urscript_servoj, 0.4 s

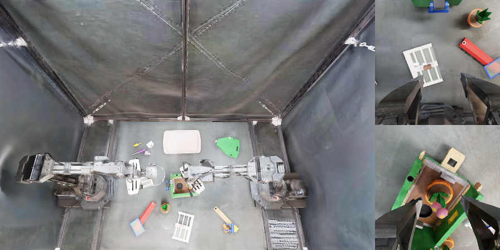R joints -2 19 2 0 70 142, 19 -42 81, 0 -5 -100, -82 -58 3, 54. L joints 3 -24 34 -1 67 -4, 6 199 187, -2 -23 -97, -99 -9 5, 51. Camera -208 8 1243, 44 -2 -90, 0 -100 3
servoj([-0.0419, 0.3365, 0.0421, -0.0064, 1.2180, 2.4771]) # right
rq_move(32) # right
servoj([0.0500, -0.4181, 0.5871, -0.0259, 1.1638, -0.0631]) # left
rq_move(43) # left

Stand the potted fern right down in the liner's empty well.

servoj([-0.0460, 0.2786, -0.0247, -0.0054, 1.3170, 2.4552]) # right
rq_move(30) # right
servoj([-0.0953, -0.1389, 0.3722, -0.0059, 1.2052, -0.2785]) # left
rq_move(20) # left
